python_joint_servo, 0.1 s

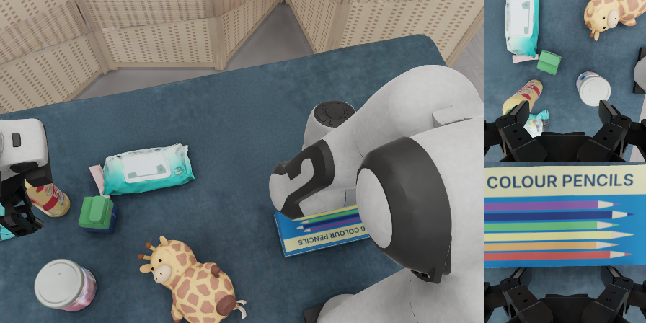R joints 9 1 -12 -169 1 162 135, 288 -263 29, -14 1 -99, 6 100 0, 85. L joints 1 -40 -1 -153 -1 111 45, 329 252 310, -1 0 -100, -100 -2 1, 85. Camera 15 -20 1012, 38 -10 -92, -26 -97 0
right.servo_j([0.163, 0.025, -0.204, -2.949, 0.012, 2.835, 2.359])
right.gripper.move(0.085)
left.servo_j([0.017, -0.703, -0.011, -2.665, -0.012, 1.943, 0.778])
left.gripper.move(0.085)

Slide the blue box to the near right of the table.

right.servo_j([0.164, 0.031, -0.204, -2.943, 0.020, 2.833, 2.352])
